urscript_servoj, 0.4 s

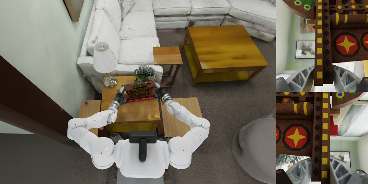R joints -39 -46 0 -68 -20 0 -37, 639 -148 252, 87 49 -2, 2 1 100, 22. L joints 34 -37 17 -87 5 21 46, 590 152 252, 94 -35 -2, -2 0 -100, 22. Camera -98 8 1389, 50 1 -87, 0 -100 -1
servoj([-0.6868, -0.8067, -0.0018, -1.1816, -0.3501, 0.0047, -0.6397]) # right
rq_move(203) # right
servoj([0.5982, -0.6506, 0.2904, -1.5264, 0.0813, 0.3676, 0.7979]) # left
rq_move(203) # left

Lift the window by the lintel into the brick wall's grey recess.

servoj([-0.6851, -0.8367, 0.0030, -1.1332, -0.3505, -0.0070, -0.6541]) # right
rq_move(255) # right
servoj([0.6002, -0.6726, 0.2833, -1.4864, 0.0799, 0.3552, 0.8110]) # left
rq_move(255) # left
